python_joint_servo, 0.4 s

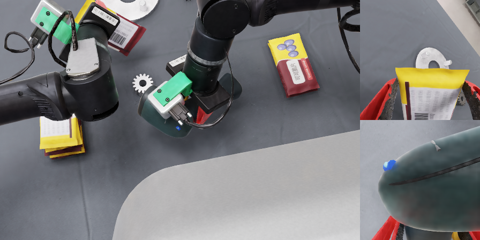R joints 28 164 -81 5 -77 -34, 362 -12 109, -29 24 -93, 88 45 -16, 44. L joints -21 151 -63 76 88 -135, 548 131 153, 81 1 -59, 42 -71 57, 66. Camera 156 57 785, 27 -6 -96, -22 -98 0
right.servo_j([0.491, 2.861, -1.410, 0.081, -1.339, -0.593])
right.gripper.move(0.044)
left.servo_j([-0.366, 2.632, -1.107, 1.331, 1.540, -2.360])
left.gripper.move(0.066)

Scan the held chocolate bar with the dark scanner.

right.servo_j([0.302, 2.846, -1.177, -0.398, -1.582, -0.903])
right.gripper.move(0.000)
left.gripper.move(0.025)
